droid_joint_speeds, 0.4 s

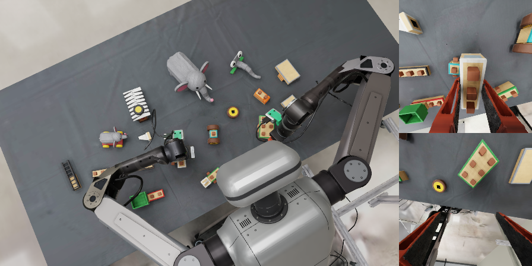R joints 34 123 -22 -3 -88 93, 192 -233 166, -11 5 -99, 13 -99 -6, 98. L joints -25 149 -49 22 90 -75, 327 127 95, 7 -5 -100, -41 -91 2, 31. Camera 151 139 1281, 18 -10 -98, -49 -87 0

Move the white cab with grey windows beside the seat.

[0.00, 0.00, 0.00, 0.00, 0.00, 0.00, 0.01, 0.00, -0.16, 0.17, 0.01, -0.01, 0.01, 0.81]
